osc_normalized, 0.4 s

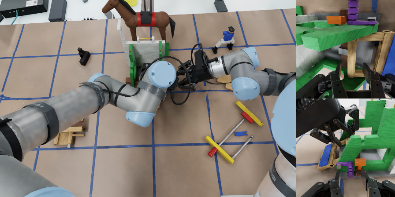R 574 -97 67, 2 86 -50, 100 -3 -3, 45. L 572 33 67, 41 24 -88, -91 3 -41, 47. Camera 175 -20 791, 40 4 -91, -2 -100 -5

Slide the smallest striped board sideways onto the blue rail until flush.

[-0.005, -0.108, 0.060, 0.000, 0.000, 0.000, -0.04, -0.050, -0.033, 0.108, 0.000, 0.000, 0.000, -0.06]
